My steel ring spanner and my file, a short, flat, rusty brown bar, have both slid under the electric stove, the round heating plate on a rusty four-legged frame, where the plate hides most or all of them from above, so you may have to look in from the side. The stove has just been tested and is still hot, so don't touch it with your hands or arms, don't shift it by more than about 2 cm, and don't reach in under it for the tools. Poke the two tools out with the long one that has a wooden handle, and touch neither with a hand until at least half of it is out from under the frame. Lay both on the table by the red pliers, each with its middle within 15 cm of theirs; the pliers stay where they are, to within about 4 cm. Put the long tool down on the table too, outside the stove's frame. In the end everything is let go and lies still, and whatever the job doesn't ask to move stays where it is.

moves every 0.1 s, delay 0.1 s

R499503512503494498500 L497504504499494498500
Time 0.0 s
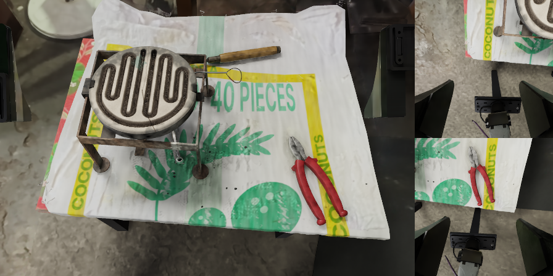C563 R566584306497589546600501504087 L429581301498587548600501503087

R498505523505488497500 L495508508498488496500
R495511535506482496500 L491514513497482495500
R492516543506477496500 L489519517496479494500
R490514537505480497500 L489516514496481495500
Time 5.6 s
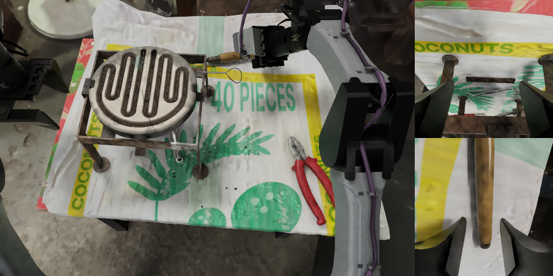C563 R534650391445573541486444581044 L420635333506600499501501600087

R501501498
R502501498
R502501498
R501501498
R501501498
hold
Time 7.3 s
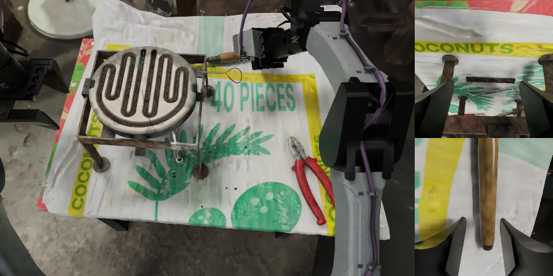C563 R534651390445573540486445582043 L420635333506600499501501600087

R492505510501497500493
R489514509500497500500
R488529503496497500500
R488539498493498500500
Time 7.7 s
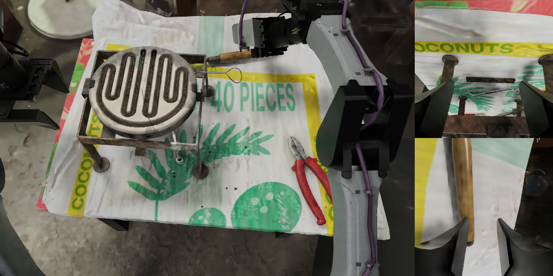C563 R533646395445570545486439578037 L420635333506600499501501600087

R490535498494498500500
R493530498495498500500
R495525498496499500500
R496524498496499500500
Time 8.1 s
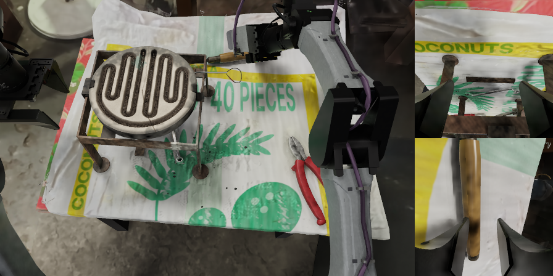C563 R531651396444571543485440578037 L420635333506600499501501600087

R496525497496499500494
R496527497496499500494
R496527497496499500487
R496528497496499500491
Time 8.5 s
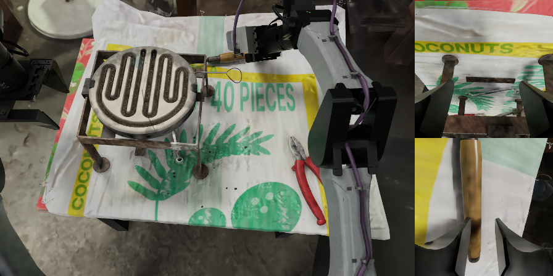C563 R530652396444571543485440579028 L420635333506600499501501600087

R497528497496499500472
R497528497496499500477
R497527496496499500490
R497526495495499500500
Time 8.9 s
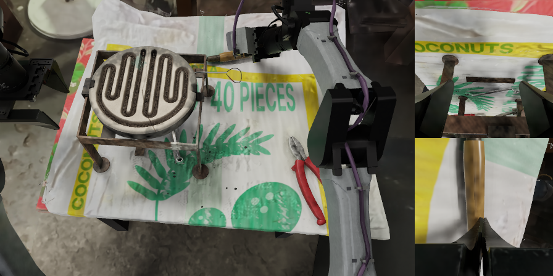C563 R530652396444571543485440579000 L420635333506600499501501600087

R497519495495499500500
R497513495495499500500
R501504494496499500500
R505499492496499500500
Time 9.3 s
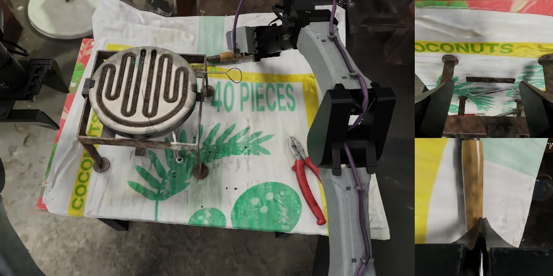C563 R530651396444571543485440578000 L420635333506600499501501600087

R505503491496499500500
R504503493496499500500
R501502494
R501501495
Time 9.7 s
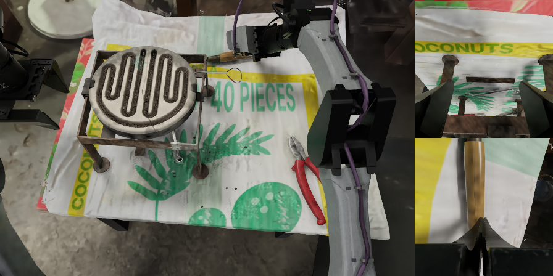C563 R531651395444572541485442580000 L420635333506600499501501600087

R501501496
R501500497
R501501498
hold
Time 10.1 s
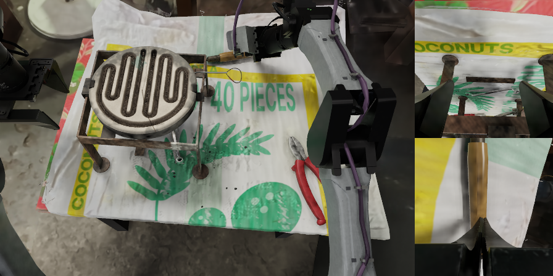C563 R531651394444573540484443580000 L420635333507600499501501600087

R501504499
R501507498
R502508499
R502507499
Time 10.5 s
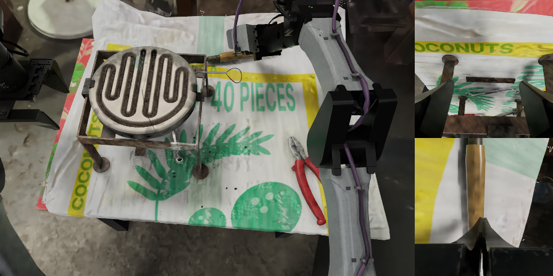C563 R530650394444572540483442580000 L420635333507600499501501600087

R502507499
R502507499
R501507499
R500507499
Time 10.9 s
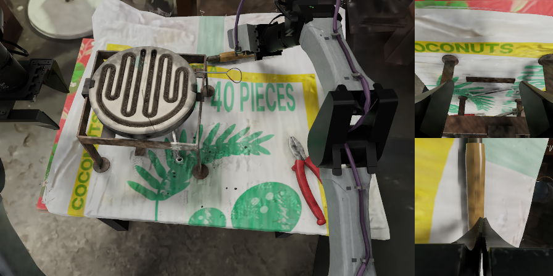C563 R531650394444572540484442580000 L420635333507600499501501600087

R499507499
R500506499
R500505499
R500504500
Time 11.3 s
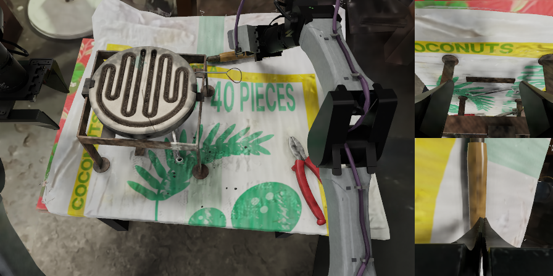C563 R531651394444573540484443581000 L420635333507600499501501600087

hold
hold
R499498501
R499497501
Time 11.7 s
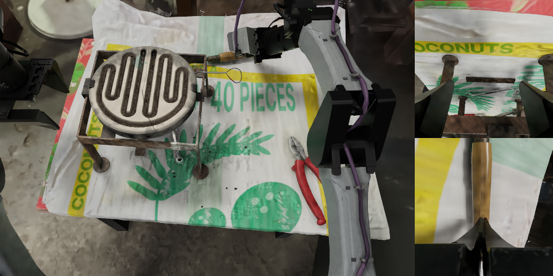C563 R531652393444573539484444581000 L420635333507600499501501600087

R500497501
R500497501
R500495502
R499495502
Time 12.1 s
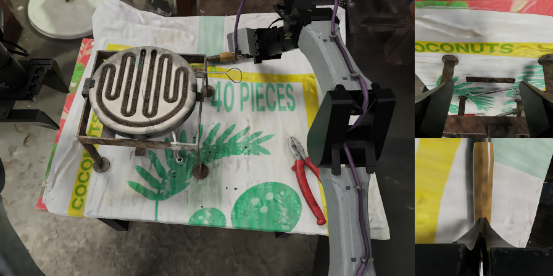C563 R531653393444573539484444581000 L420635333507600499501501600087

R500495502
R503495502502501498516
R506495503503503497516
R509495503503504496513
R512489504504505495500
R512488503503505495500
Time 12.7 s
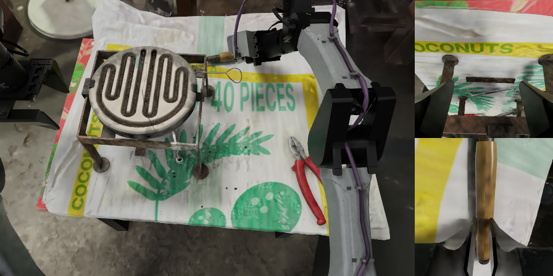C563 R531654394444572540483443580016 L420635333506600499501501600087

R514488502502506493516
R517488501501507492516
R518487500502507492510
R517484499502507493507
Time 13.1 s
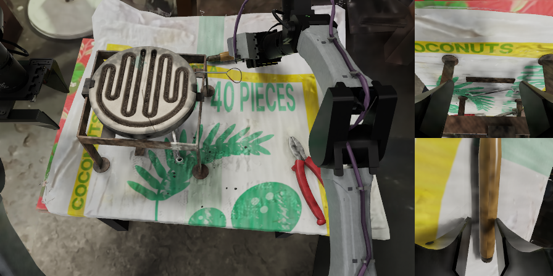C563 R532656394446574541483443580031 L420635333506600499501501600087

R517484498501507493507
R514486501501506494505
R510487503502506495500
R509488503501505496500
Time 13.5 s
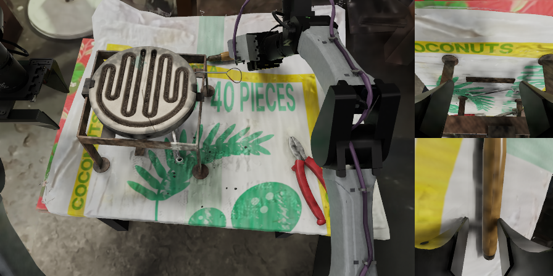C563 R534656393449575542483443581037 L420635333506600499501501600087

R507490504501505496500
R505492505501505497500
R505492505501505497500
R504493506501505497500
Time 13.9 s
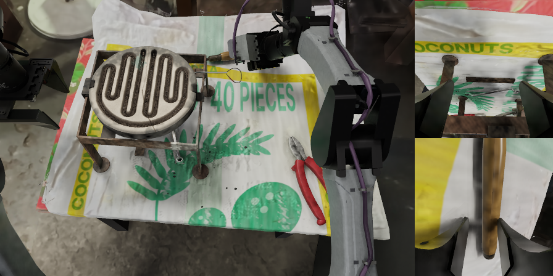C563 R534656393449575542483443581037 L420635333506600499501501600087

R502495507501504497500
R501497508501504497500
R500502506500504497500
R501509503498504497500
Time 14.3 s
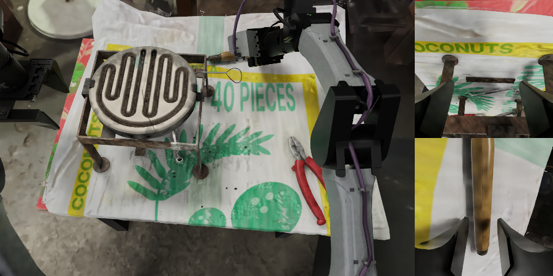C563 R534654396450574545484441579037 L420635333506600499501501600087

R501511502497504497500
R500508503498503497500
R499507501498503498500
R498506500497503498500
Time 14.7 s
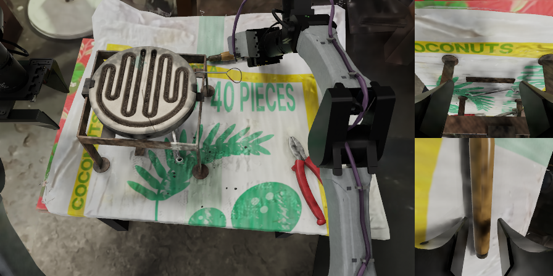C563 R534656397451574546484441579037 L420635333506600499501501600087

R497507500497503498500
R497508500497503498500
R496510498497503498500
R496508497497503497500
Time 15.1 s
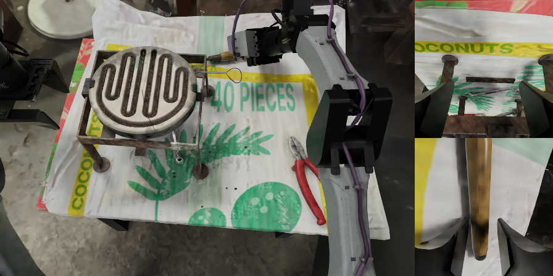C563 R534656398451574546484440579037 L420635333506600499501501600087

R496506498497502497500
R497507498497502497500
R498506498497502498500
R498507496497503498500
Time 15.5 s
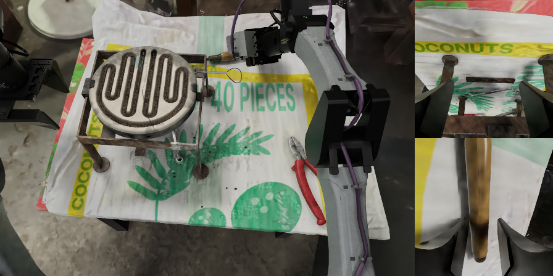C563 R534656398451574546484440579037 L420635333506600499501501600087

R498506496497503498500
R498506496497502498500
R500500500500500500500
hold
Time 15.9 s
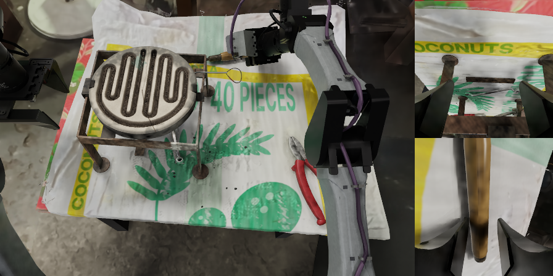C563 R534656398452574547485440579037 L420635333506600499501501600087

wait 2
R500502498498501499493 L500500501500499500500
R500504496496502498493 L500500502500498500500
R498505496497502498492 L500500503500497500500
R498505496 L499499504500496500500
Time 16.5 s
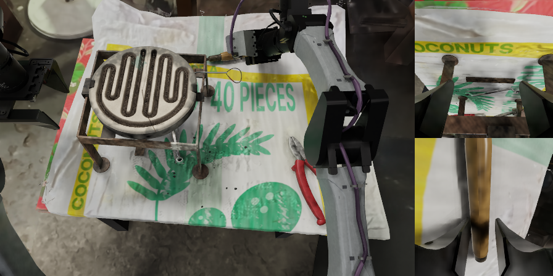C563 R534657398452575546485441580030 L420635333507600499500501600087

R499506491496504501500 L499499504500495500500
R502506486493506502500 L499497505501495501500
R504507477488507506500 L500496506501495501500
R505507470482507510500 L499495507502495501500
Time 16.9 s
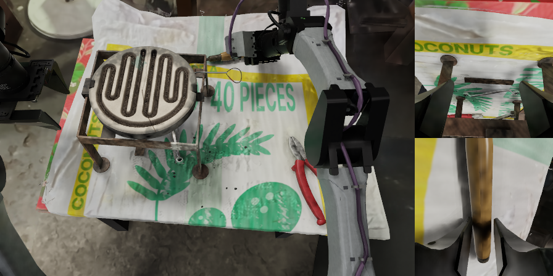C563 R534657398452574547487441580028 L420636333507600498497503600087

R507507464477507515500 L499495508502496501500
R506506460474506519500 L500495508502496500500
R507505457472505522500 L500495508502496500500
R507504460473505523500 L500495507501496500500
